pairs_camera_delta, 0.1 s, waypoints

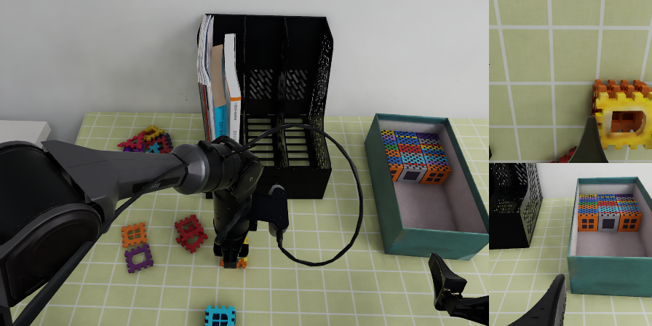R 322 143 511, -2 -48 88, 100 4 5, 100. L -21 146 645, -3 66 75, -2 75 -66, 47. Camera 629, 1 -65 -76

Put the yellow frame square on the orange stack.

R: position x=+0 y=+0 z=+0 rotation rx=+0.0 ry=+0.1 rz=-0.1 | L: position x=-3 y=+8 z=+7 rotation rx=-0.2 ry=-0.1 rz=+0.1 grip=-12
